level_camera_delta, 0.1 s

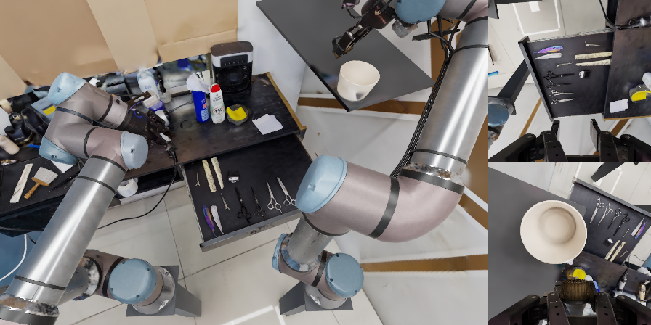R 288 457 679, -26 93 28, -75 -1 -66, 39. L -212 653 492, 60 79 13, -20 0 98, 45. Camera 1035, 1 84 54, 100 -1 0

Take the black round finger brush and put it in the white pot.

R569470477497520496461 L500500500500500500499
